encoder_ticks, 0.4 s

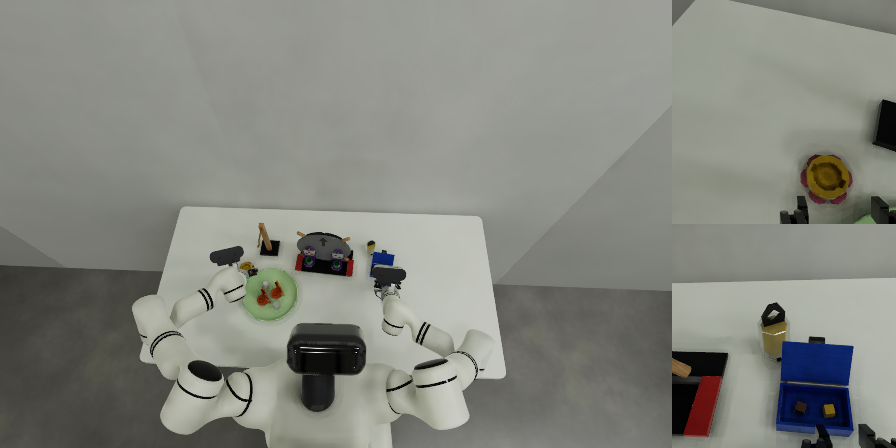R joints 20 98 -139 -99 -4 66 75, 399 -212 59, 64 -6 -76, -9 -100 0, 29. L joints -39 -84 143 84 -30 -58 -81, 432 282 61, 48 12 -87, 26 -97 0, 55. Camera -86 -41 1330, 49 0 -87, -2 -100 -1
2278,3168,466,919,1998,2799,2902,29,1603,1090,3673,3005,1709,1393,1127,55

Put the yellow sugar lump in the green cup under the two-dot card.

2304,3168,471,998,2016,2731,2894,17,1603,1090,3673,3005,1709,1393,1127,55
